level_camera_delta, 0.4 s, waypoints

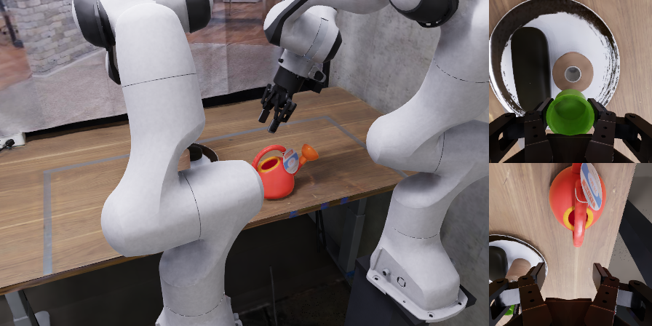R 70 544 1072, -40 91 -15, 37 1 -93, 56. L -222 627 1143, -2 100 1, 15 1 -99, 41. Camera 760, 1 53 85, 100 -1 0

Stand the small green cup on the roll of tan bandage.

R511505492499502499501 L504494495499500498460
